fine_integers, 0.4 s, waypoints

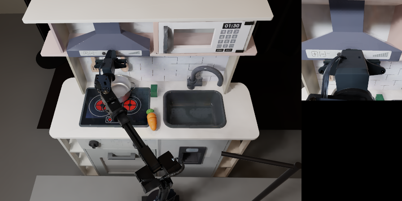R 392 138 280, 100 -4 0, -4 -100 1, 0. Camera -200 9 864, 57 1 -82, -2 -100 -3
39226,13849,27952,21973,-331,21883,0

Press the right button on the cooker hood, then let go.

39688,13823,27883,22143,-344,21676,0
